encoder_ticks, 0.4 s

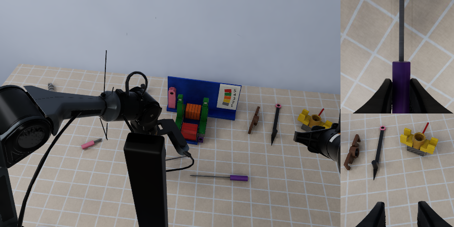R joints -4 58 -35 -1 25 3, 286 -315 211, 72 -6 -69, -9 -100 0, 30. L joints -39 105 -67 1 55 14, 259 79 67, 5 2 -100, -83 -55 -5, 14. Camera -191 -49 766, 67 10 -74, 15 -99 0
2000,2709,1646,2037,2338,2081,30,1604,3242,1287,2063,2671,2211,14

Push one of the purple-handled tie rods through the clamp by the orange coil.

2004,2712,1652,2029,2329,2091,30,1475,3211,1357,2228,2562,1569,0
